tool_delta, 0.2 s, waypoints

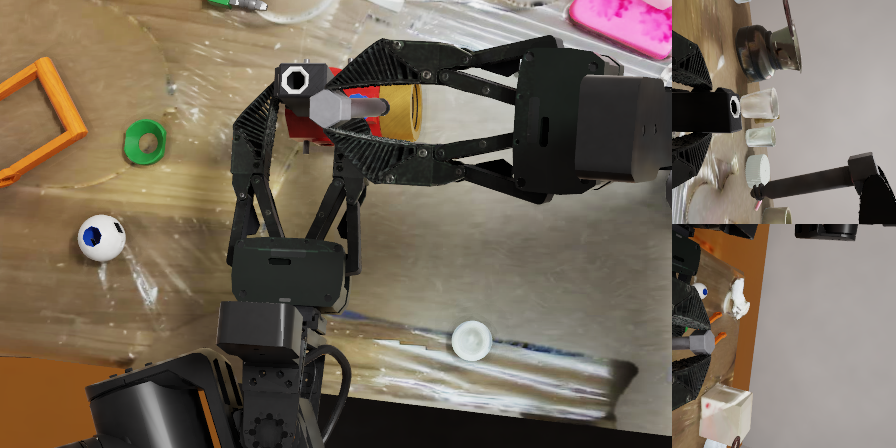R -167 666 131, -98 17 13, 10 -18 98, 24. L -228 800 173, 4 10 99, 99 12 -5, 39. Camera 901, -25 96 9, 97 25 0

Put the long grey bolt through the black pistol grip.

R505512522490509510476 L500500500500500500461
